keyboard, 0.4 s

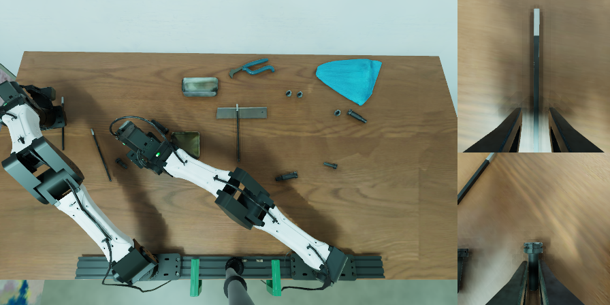R -286 888 338, -53 73 44, 64 0 77, 9. L -560 888 432, -9 92 38, 98 2 20, 25. Camera 909, 2 94 34, 100 -2 0

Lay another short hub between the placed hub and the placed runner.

R> d1 w1 x9 L> w1
